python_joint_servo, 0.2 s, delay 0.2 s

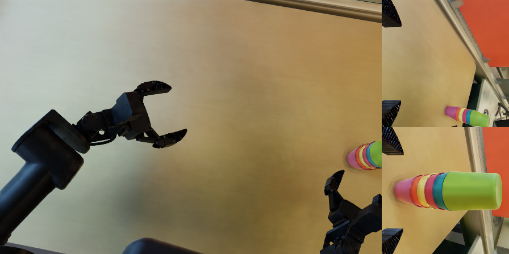R joints 43 -26 -1 -105 -37 -8 -26, 293 -440 116, 79 -37 -49, -42 -91 1, 105. L joints 11 40 -16 -126 15 32 -32, 377 73 243, 43 -75 -51, -87 -50 -1, 105. Camera 184 13 1093, 18 3 -98, 17 -98 0
right.servo_j([0.749, -0.456, -0.020, -1.834, -0.644, -0.137, -0.456])
right.gripper.move(0.105)
left.servo_j([0.184, 0.691, -0.276, -2.207, 0.265, 0.563, -0.554])
left.gripper.move(0.105)

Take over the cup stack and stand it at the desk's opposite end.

finish()
